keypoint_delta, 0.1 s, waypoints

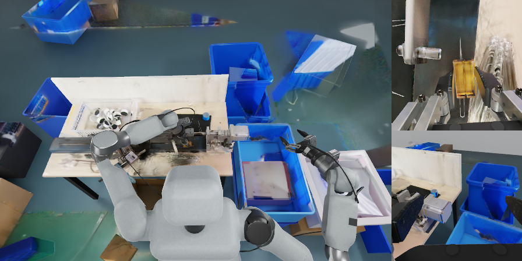R 423 875 574, -39 26 88, 92 2 40, 100. L -77 1176 704, 26 96 6, 16 2 -99, 27. Camera 1263, -2 83 56, 100 3 0

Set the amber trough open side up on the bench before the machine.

L503501485502500513498500498
